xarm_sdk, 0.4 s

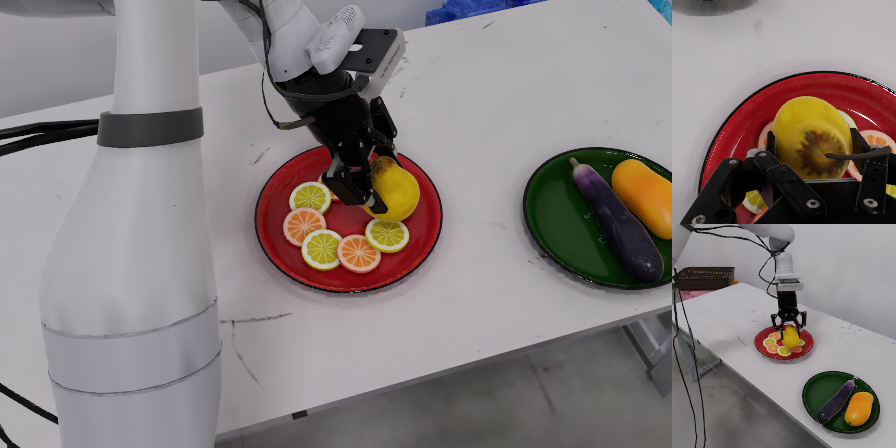R 499 63 72, -9 -49 -87, -98 19 0, 63. Camera -2 3 707, 56 15 -81, 19 -98 -4
arm.set_servo_cartesian([499.2, 63.2, 72.2, -179.8, -29.7, -101.0])
arm.set_gripper_position(602)

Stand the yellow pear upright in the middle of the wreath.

arm.set_servo_cartesian([490.2, 114.4, 65.0, -180.0, -29.8, -100.4])
arm.set_gripper_position(505)
